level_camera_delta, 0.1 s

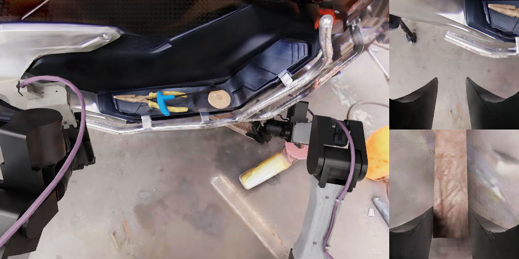R 206 868 471, -73 50 47, 50 -8 86, 40. L -241 492 240, -19 54 82, 98 6 19, 36. Camera 899, 0 88 48, 100 0 0

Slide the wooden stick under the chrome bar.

R475494463503491498460 L500500500500500500501
